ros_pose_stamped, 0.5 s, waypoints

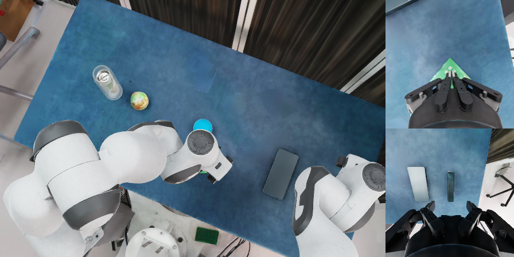R 476 -378 127, -10 -1 -99, 15 -99 0, 85. L 375 -6 27, -1 -8 -100, -98 19 -1, 1. Camera 218 -64 1473, 16 11 -98, 53 -85 -1
right_pose: {position: {x: 0.4760, y: -0.3776, z: 0.1274}, orientation: {x: 0.996, y: 0.078, z: -0.050, w: 0.003}}
right_gripper: {position: 0.0849}
left_pose: {position: {x: 0.3752, y: -0.0058, z: 0.0267}, orientation: {x: 0.636, y: -0.770, z: 0.030, w: 0.031}}
left_gripper: {position: 0.0015}

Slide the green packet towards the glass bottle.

right_pose: {position: {x: 0.4760, y: -0.3775, z: 0.1272}, orientation: {x: 0.996, y: 0.078, z: -0.050, w: 0.002}}
right_gripper: {position: 0.0850}
left_pose: {position: {x: 0.3406, y: 0.0477, z: 0.0166}, orientation: {x: 0.635, y: -0.767, z: 0.034, w: 0.087}}
left_gripper: {position: 0.0003}
